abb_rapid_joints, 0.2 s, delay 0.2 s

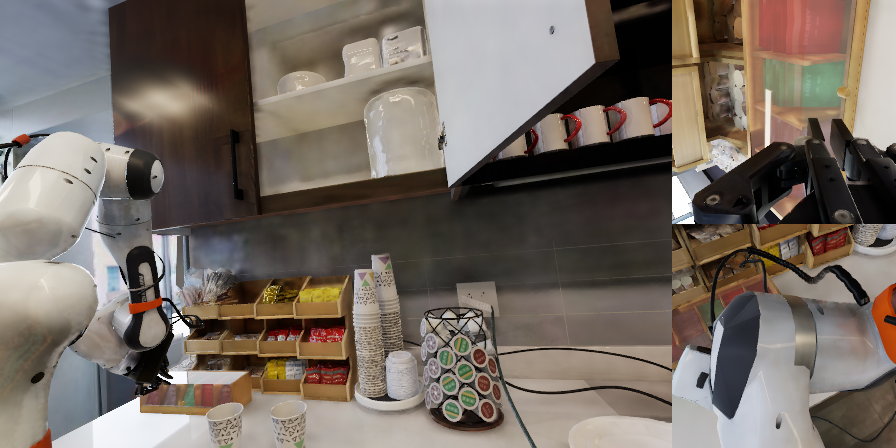R joints 41 30 17 -127 -134 144 60, 361 502 133, 68 39 -62, -55 -30 -78, 13. Camera 12 -614 469, 71 69 8, 70 -71 -10
MoveAbsJ [40.5,29.5,17.4,-127.3,-133.9,143.6,60.0], vmax, fine, tool0;
g_MoveTo 13.0;

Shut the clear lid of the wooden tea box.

MoveAbsJ [39.6,27.6,18.0,-129.1,-132.2,145.1,57.9], vmax, fine, tool0;
g_MoveTo 71.8;
